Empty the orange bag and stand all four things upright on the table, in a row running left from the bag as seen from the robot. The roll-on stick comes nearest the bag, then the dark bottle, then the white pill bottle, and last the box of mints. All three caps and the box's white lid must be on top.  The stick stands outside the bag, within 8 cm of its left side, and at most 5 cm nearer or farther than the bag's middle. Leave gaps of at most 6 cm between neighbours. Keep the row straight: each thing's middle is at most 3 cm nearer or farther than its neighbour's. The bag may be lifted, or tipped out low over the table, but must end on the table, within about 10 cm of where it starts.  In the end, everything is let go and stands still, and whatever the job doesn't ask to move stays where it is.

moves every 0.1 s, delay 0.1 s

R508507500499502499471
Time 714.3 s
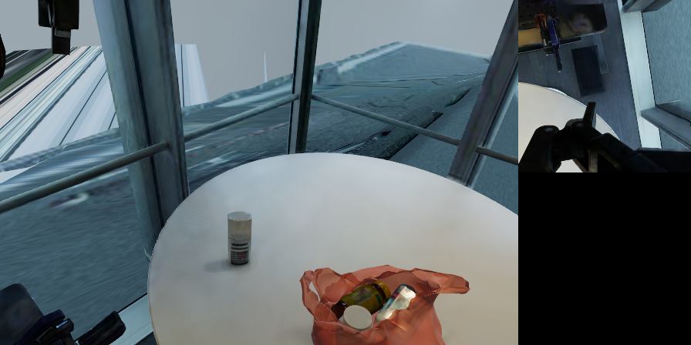C531 R426528381471595507445477580088e390463271

R517514500499504498471
R534528500498509496472
R550539499496512494488
R561548498495516493500
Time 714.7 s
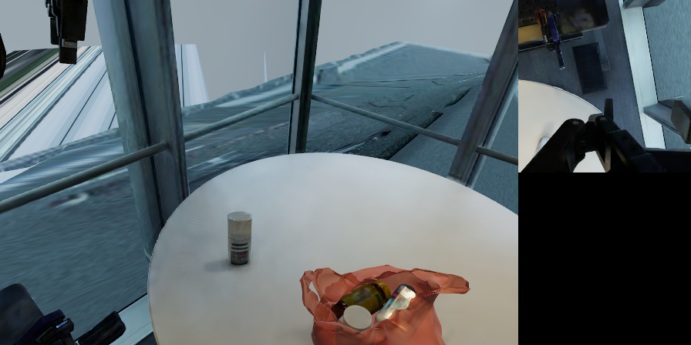C531 R431532382473596508447478582058e391463272

R566553498494517493500
R568554499494518492500
R569554499494518492500
R568553499494519492500
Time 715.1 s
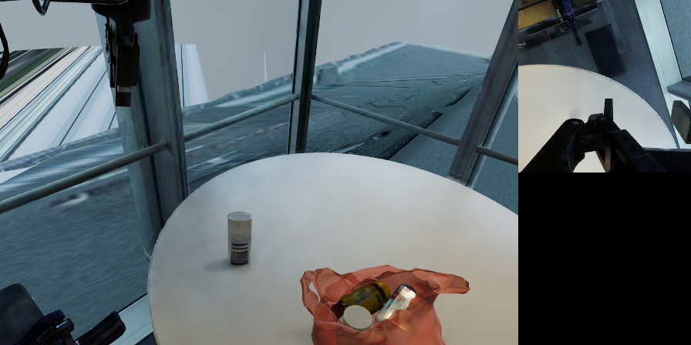C531 R449548381481598507460485590059e395462279

R568553499494519492500
R568552499494518492500
R568552499494518492500
R564549499495517492500
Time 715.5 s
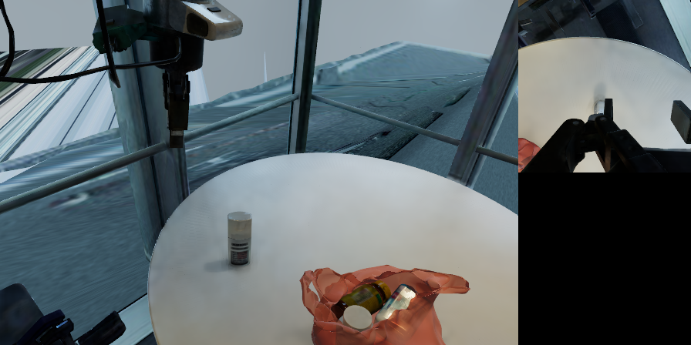C531 R469564381490599505476492597059e404461289

R562546501495516493500
R554541502495514494500
R548538503496513494500
R535536504497509496500
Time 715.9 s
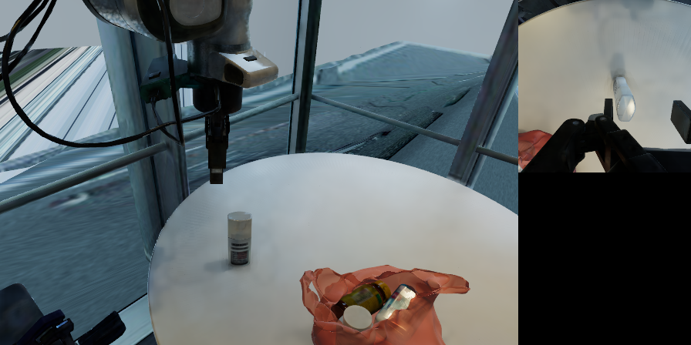C531 R485579380497600502490498599059e415462298

R523535503498506497500
R514529502498503498500
R510523501499502498500
R508512501499502498500
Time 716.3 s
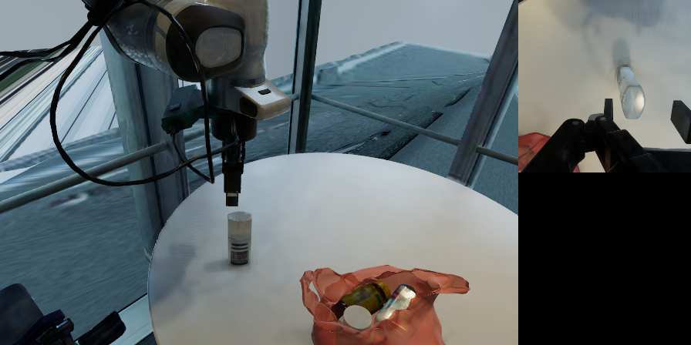C531 R491590381498600501495499600059e422465304

R507504500499502498500
R507499499499502497500
R507497499499502497500
R506497499499502498500
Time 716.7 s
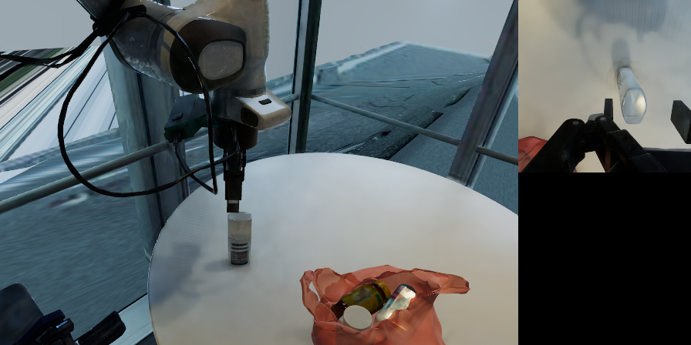C531 R491593381498600501495499600059e424465306

R506497499
R505497499
R504498499
R502499499
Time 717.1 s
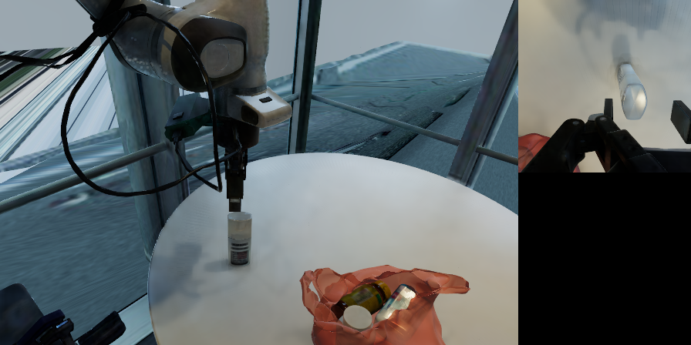C531 R492593381500600500497500600059e424465306

hold
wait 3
R502509500500497500500
R504517500500494500500
R506526501500492500500
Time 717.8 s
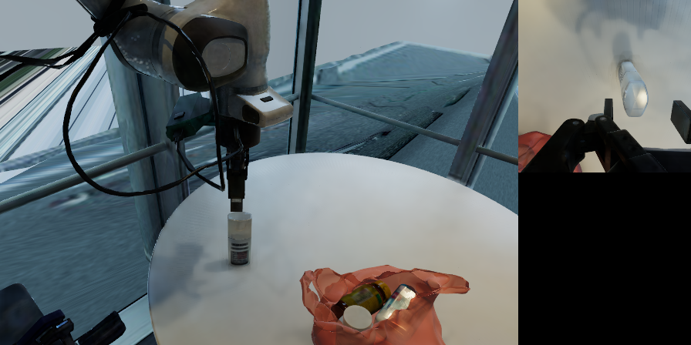C531 R493593381500600499496501600059e425466307

R507533502500491500500
R506536502501492500500
R504535502501494500500
R503530502501495500500
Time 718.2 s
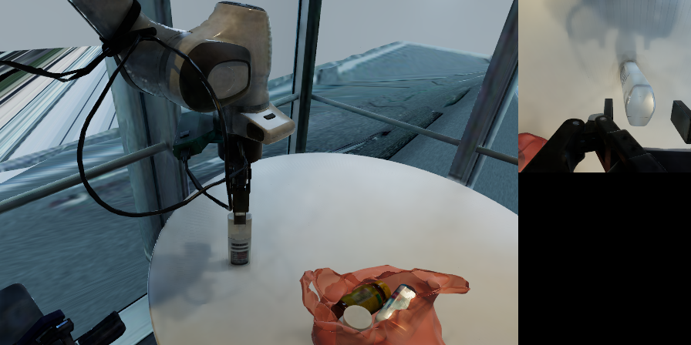C531 R494601381500600499492501600059e428468309

R502525501501496500500
R501516500501497500500
R500509499501497500500
R500504499501497500500
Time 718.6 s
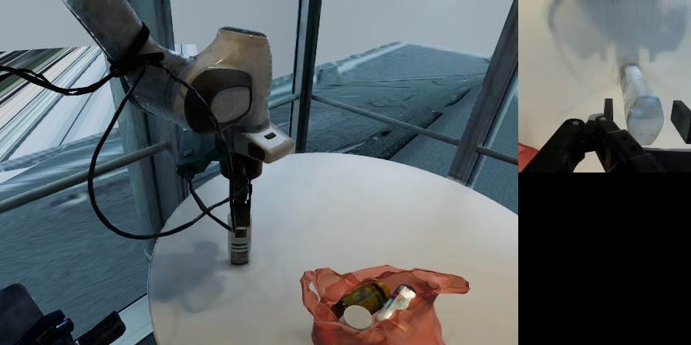C531 R495608381500600499491501600059e432470313

R500501499501497500500
R500501499501497500500
R499501498501497500500
R499501498501497500500
R499501498501497500500
R499501498501497500460
R499500498501497500460
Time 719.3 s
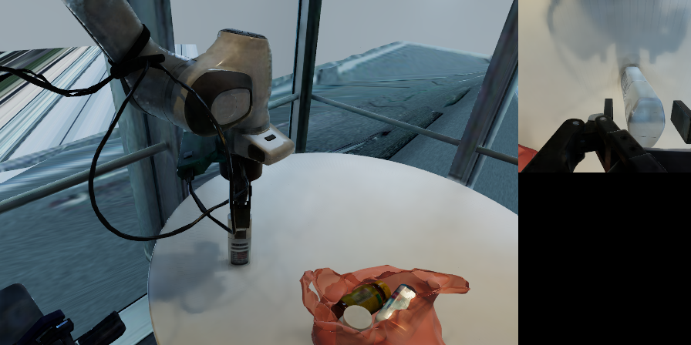C531 R494608381500600499490501600057e432470313

R499500498501498500460
R498500498501498500460
R498500499501499500472
R497500498501500500472
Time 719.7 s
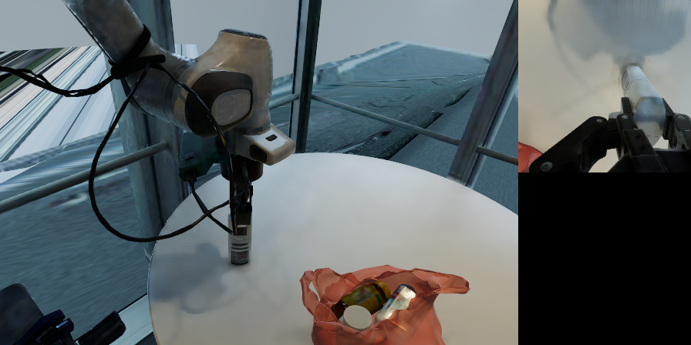C531 R495608381500600499488501599028e432470313

R497500498501501500472
R497500498
R497500498
R497500499
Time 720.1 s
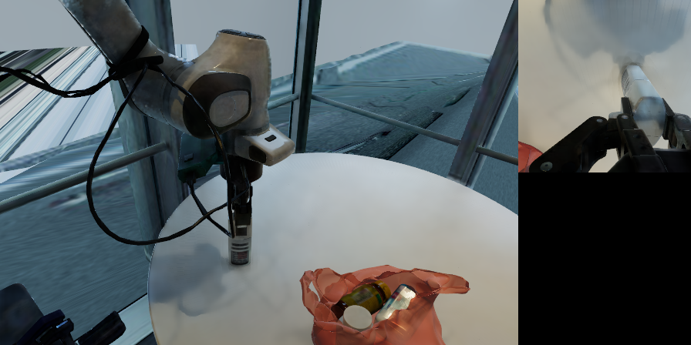C531 R495608381501600500488500599028e432470312

R497500499
R497500500
R498500500
hold
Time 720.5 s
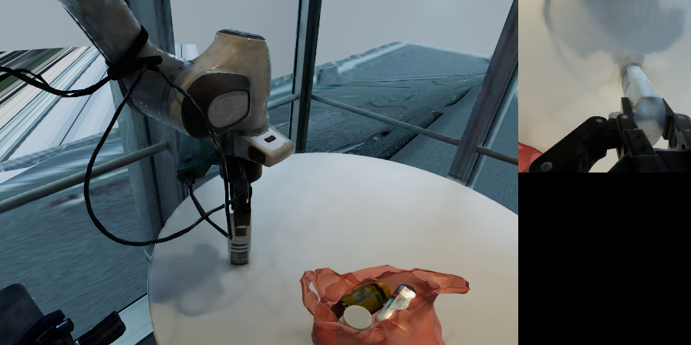C531 R495608381500600500488500599028e432470312

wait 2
R499490500
R499479500
R504466501500498500490
R510454503500496500490
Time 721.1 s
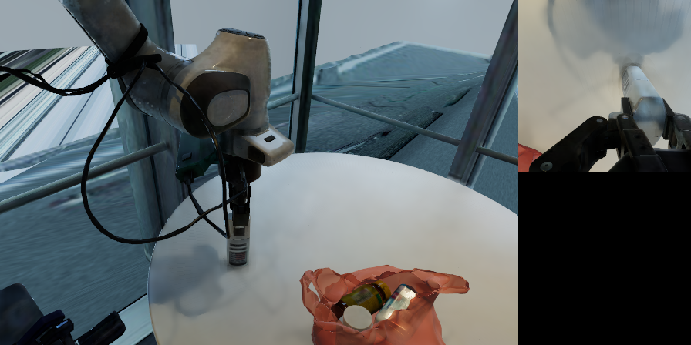C531 R494607380499600500489500599028e431469311

R528453507500490499490
R546458510501484499490
R569472513501477499490
R584486516500472500490
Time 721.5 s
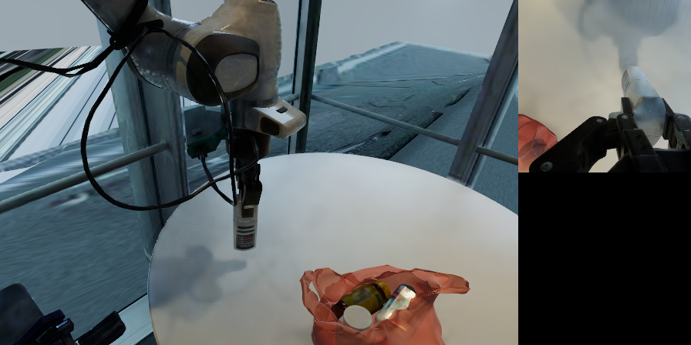C531 R499595380500600500477500597028e429468309

R593497519499470500490
R597505523499469500490
R592510524499471500490
R587512523498473500490
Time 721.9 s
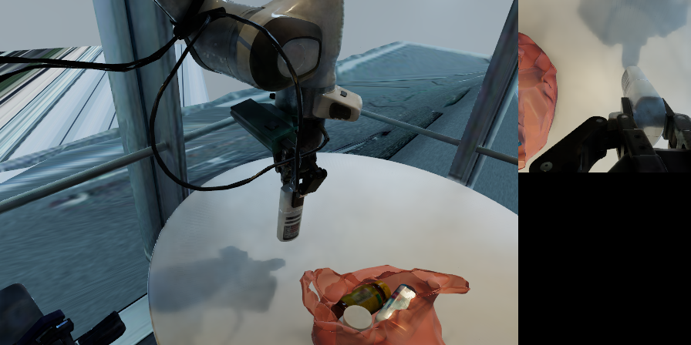C531 R524592383500600502445498584028e441475313

R573518519498478499490
R561523517498483499490
R542528512498489498490
R528530509498494498490
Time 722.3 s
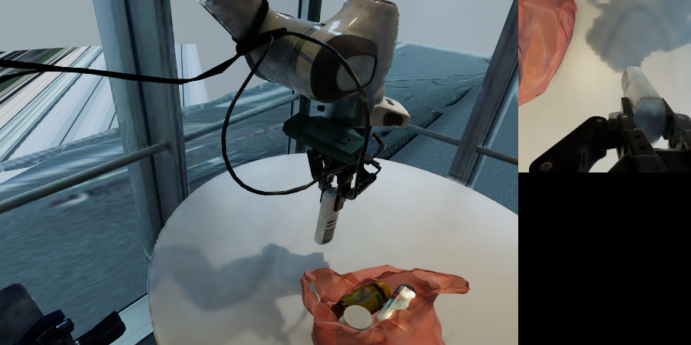C531 R539597386498600502431497573028e452484318

R519525506498497498490
R516518506498498497490
R516511505498498497490
R516507505499498496490
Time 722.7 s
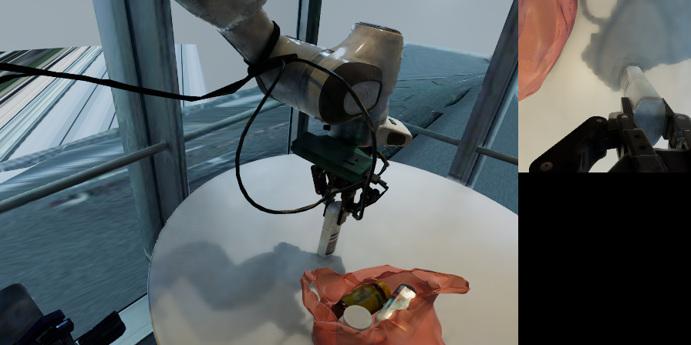C531 R541605387497600501429497571028e456489320

R516505505499498496490
R516506505499498496490
R515507504499499497490
R515508504499499497490
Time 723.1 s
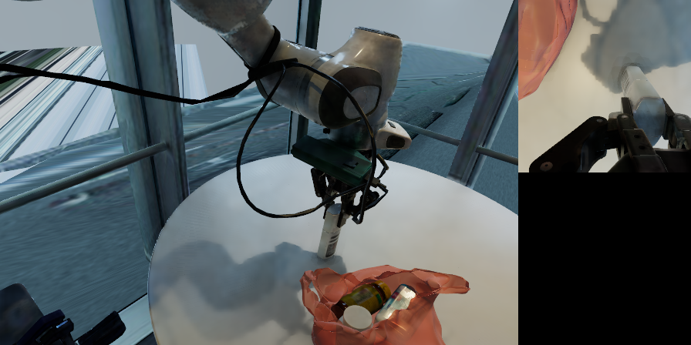C531 R541607387497600501429497570028e457490321

R515507504499499497490
R515505504499499496490
R516503504499499496490
R515501504499499496490
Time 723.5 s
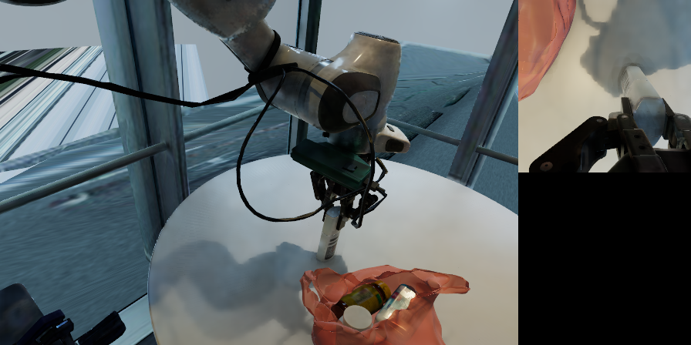C531 R541608387497600501429497570028e457490321

R515501504499499497490
R515501503499499497490
R513502504499499497490
R509502503
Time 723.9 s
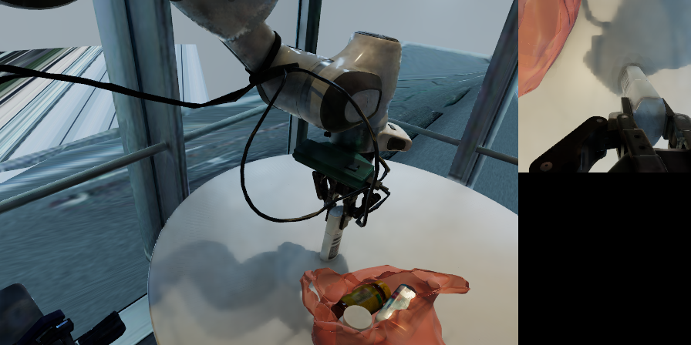C531 R543608387499600500428499569028e458491321

R505502503
R502501501
hold
R498501499
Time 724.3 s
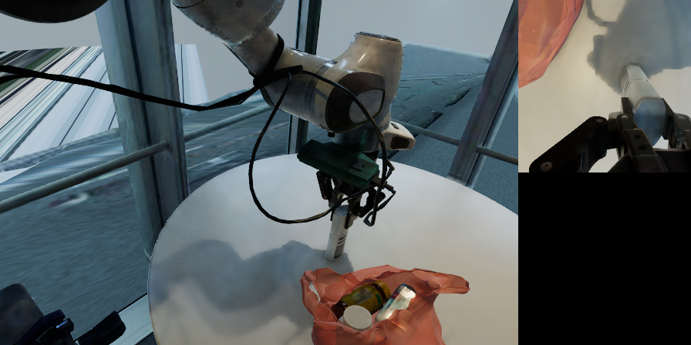C531 R545608388500600500428500569028e459492322

R498501499
R498501499
R498501499
R498501499
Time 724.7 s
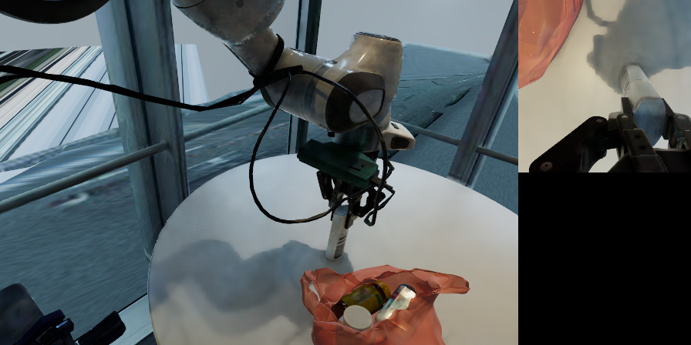C531 R545608389500600500428500569028e459493322

R498501499
R498501499
R498501499
R498501499
R498501498
R498501498
R498501498
R498501498
R498501498
R498500498500500501514
R498500499500500501514
R498500499500500501514
R499499499500500500507
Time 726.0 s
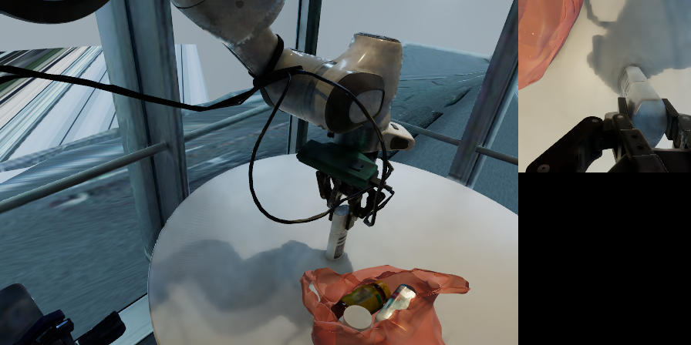C531 R545609388500600500428500569038e459492322

R502485501
R504472502
R504454503
R504440503
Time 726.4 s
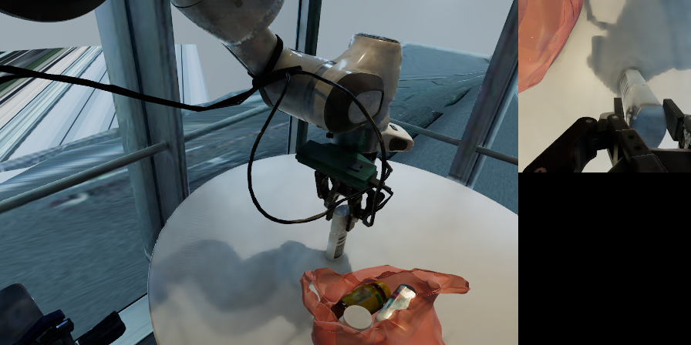C531 R544608388500600500428500569042e458492321

R501439484500493500515
R497445466501486500515
R493461441501477500514
R489475422501471501500
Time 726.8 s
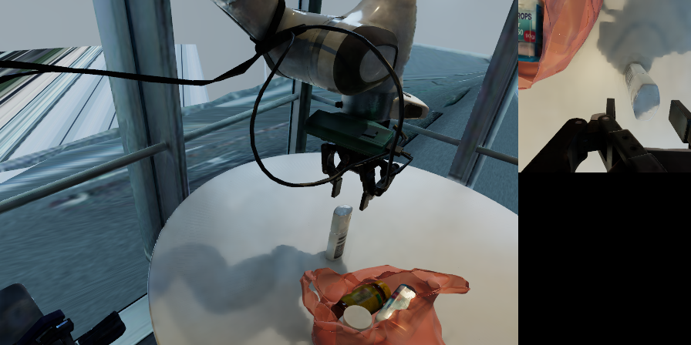C531 R546592383500600499424501565056e454486317

R484483412501467501500
R482486411502465500500
R481486417503466499500
R481486423503468499500
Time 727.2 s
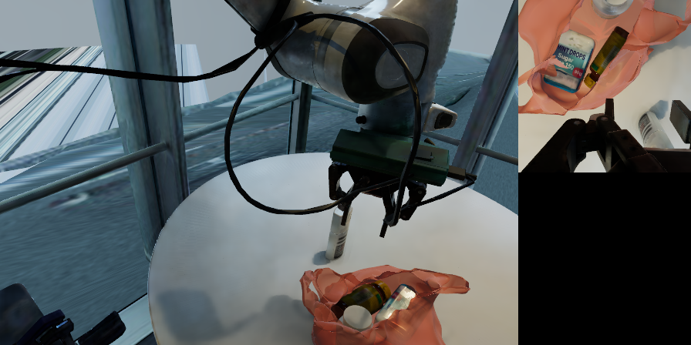C531 R545589357499600498407500538057e449476305

R482488433503471499500
R484490442503474499500
R487503463504481499500
R491515479504487499500
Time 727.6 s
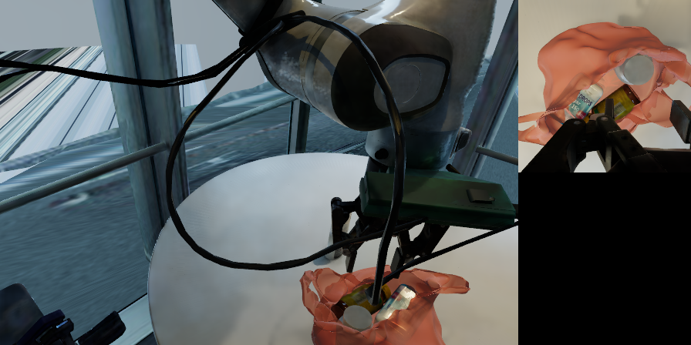C531 R541588332499600497400499508057e442470297

R494520494504493499500
R497521502504496499500
R500513505504497499500
R503506505504498499500
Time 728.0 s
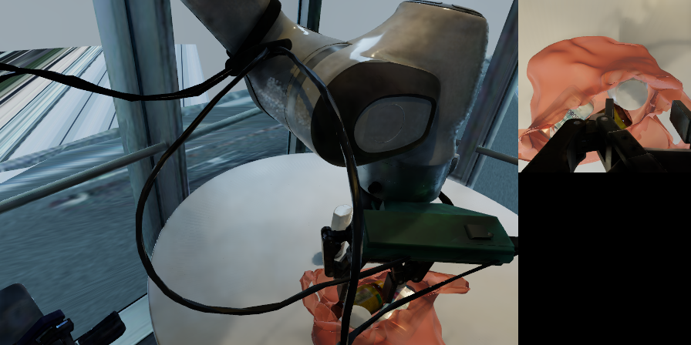C531 R538594330499600497400499503057e441470295

R505500505503498499500
R506497505503498498500
R506496505503498498500
R505496504503498499500
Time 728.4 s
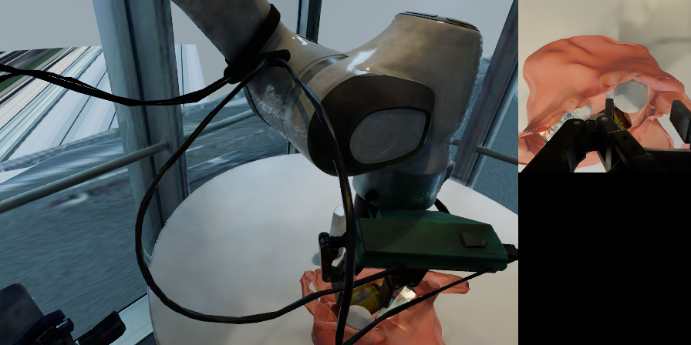C531 R539595330499600498400499502057e442470295

R503497504503499499500
R502497502
R502498501
R501498500
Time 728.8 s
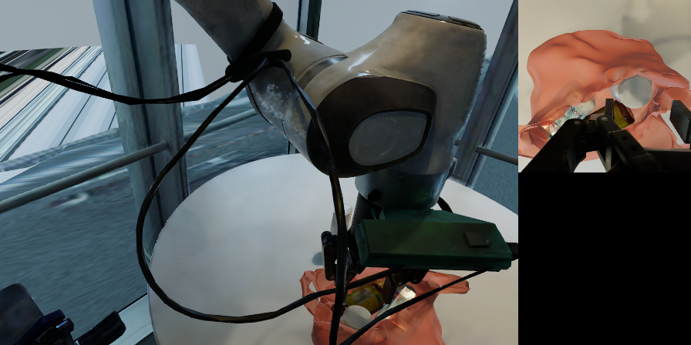C531 R539595331500600500400500501057e442470295

hold
R499498501
R499498502
R499498501
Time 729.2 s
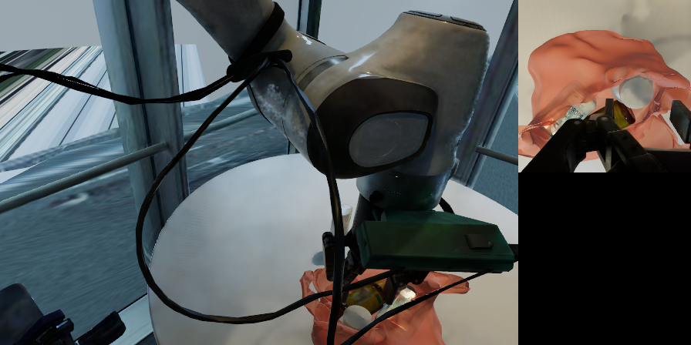C531 R540595331500600500400500501057e442470295

hold
hold
hold
hold
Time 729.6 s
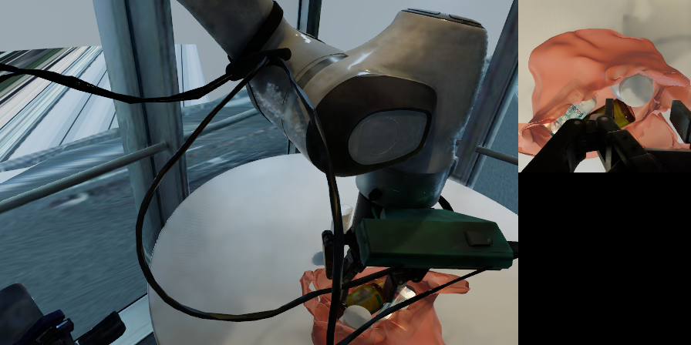C531 R540594331500600500400500501057e442470296

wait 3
R501509501
R503517501
R504526502
R506534502
R506538502
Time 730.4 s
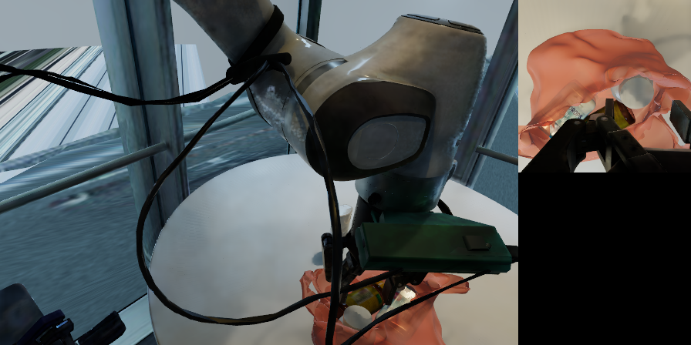C531 R540597331500600500400500501057e443471296

R506538502
R505534502
R505529501
R504520501
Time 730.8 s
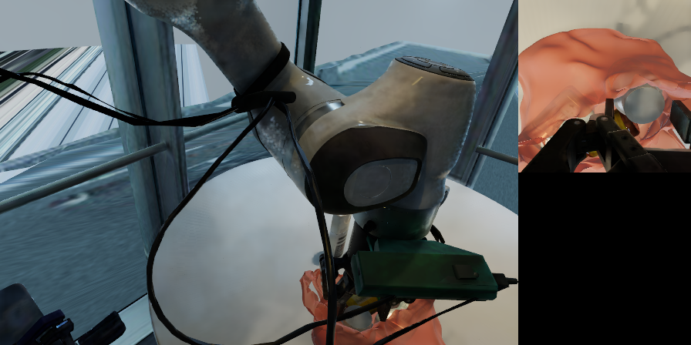C531 R540606331499600501400499501057e447474297

R503513500
R502509499
R501508499
R501508499
R501508498
R500508498
R500508498
R500507498499500500460
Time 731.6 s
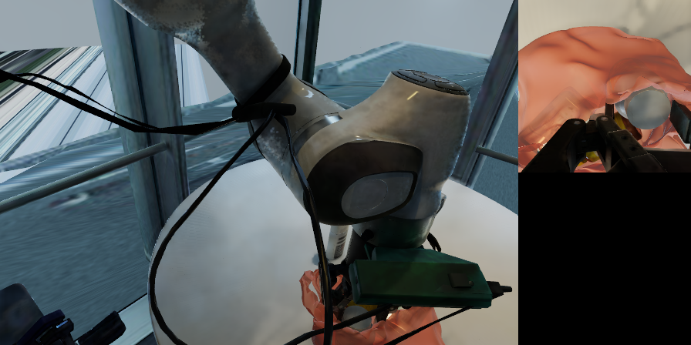C531 R540608332500600501400500501057e449475297

R500507498498500500460
R500506497498500500460
R502503499499500500460
R502503499499500500460
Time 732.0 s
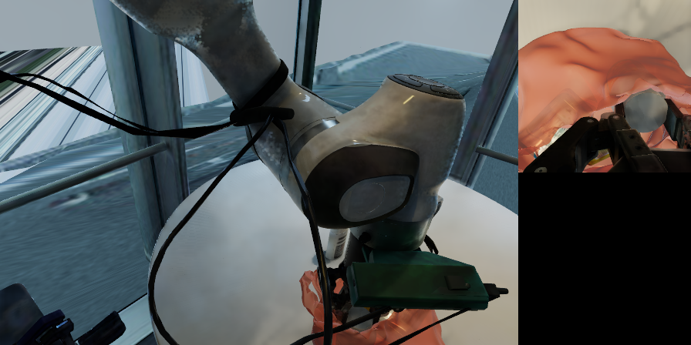C531 R540609332500600501400500501041e449475298

R502502499500500500460
R502502499
R502501499
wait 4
R502494504
R503488508
R504480511
R504473514
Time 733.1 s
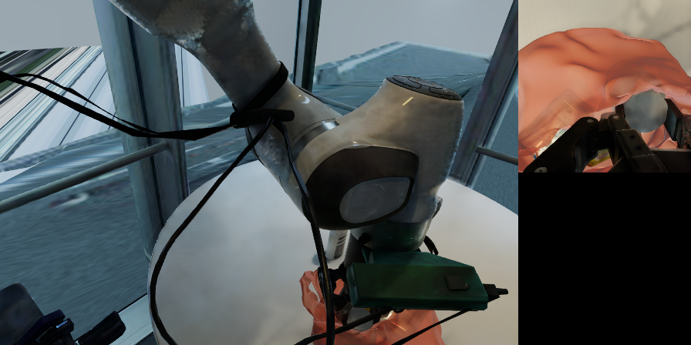C531 R540609332500600500400500501041e449475298

R502460513
R500449511
R498438508
R495432506
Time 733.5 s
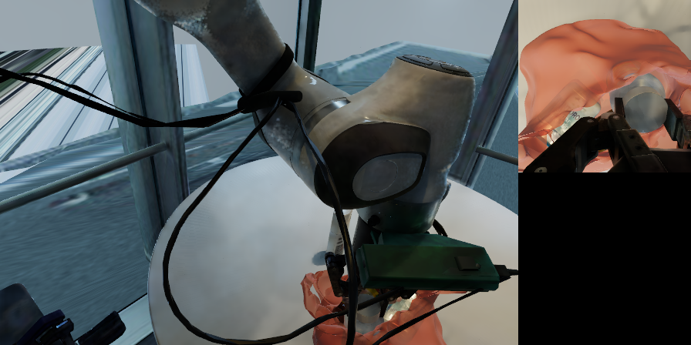C531 R542603334500600500400500501041e448474298

R492421506
R490413508
R483426532
R476443555
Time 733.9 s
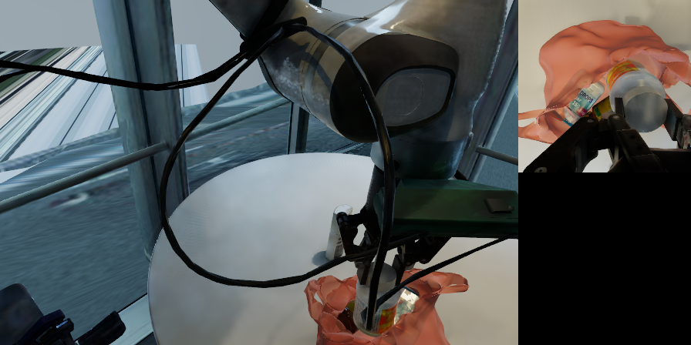C531 R543585333501600498400501501041e441470297

R469471577
R465492588502500502490
R466505589502500502490
R470509587
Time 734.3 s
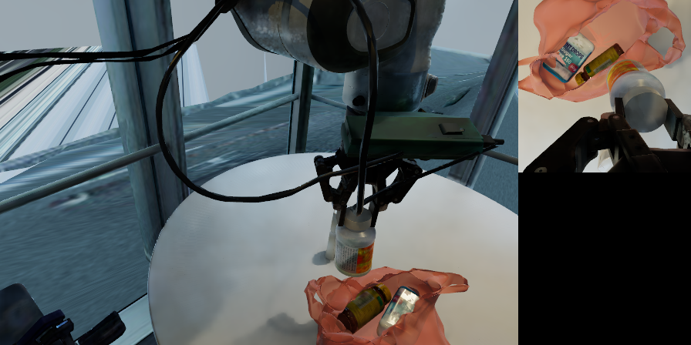C531 R536578353502600499400502501041e437469300

R476511585
R480510584
R481510585
R481509586
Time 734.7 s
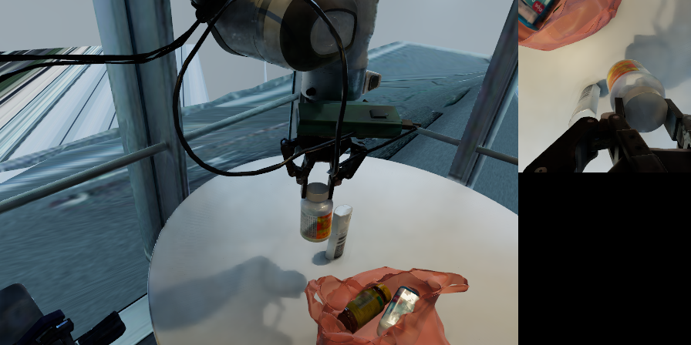C531 R527584378500600499400500502041e440472308

R481508586
R481508586
R482510579
R483512572
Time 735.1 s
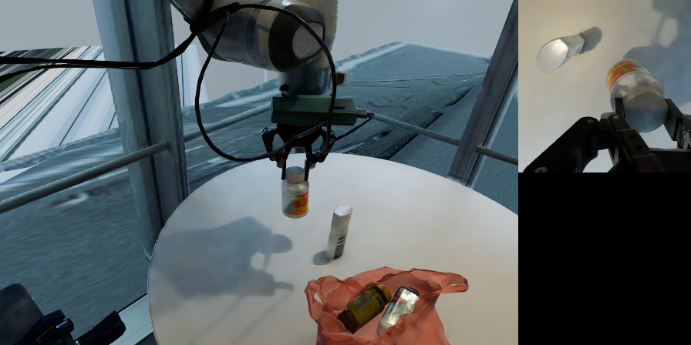C531 R520590402501600500400501502041e445479319

R488519555
R492525541
R497527525
R500526515
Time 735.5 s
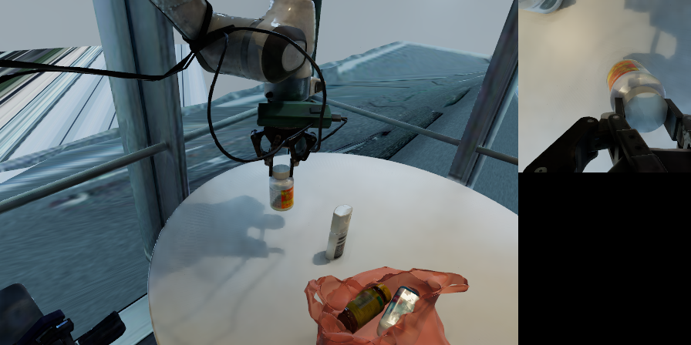C531 R515602418500600499400500501041e449489328

R502518510
R502510508
R501501508
R499496507
